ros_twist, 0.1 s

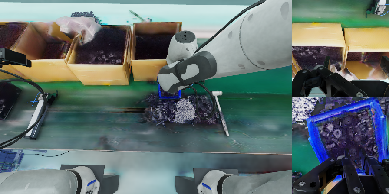R 499 -103 67, 12 1 -99, 25 97 4, 22. L 346 427 380, 46 0 -89, -2 100 -1, 88. Camera 67 13 713, 46 1 -89, 3 -100 0

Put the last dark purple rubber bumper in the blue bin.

right_twist: {linear: {x: -0.002, y: 0.002, z: 0.017}, angular: {x: 0.00, y: 0.00, z: 0.00}}
right_gripper: {position: 0.040}
left_twist: {linear: {x: 0.000, y: 0.000, z: 0.000}, angular: {x: 0.00, y: 0.00, z: 0.00}}
left_gripper: {position: 0.088}
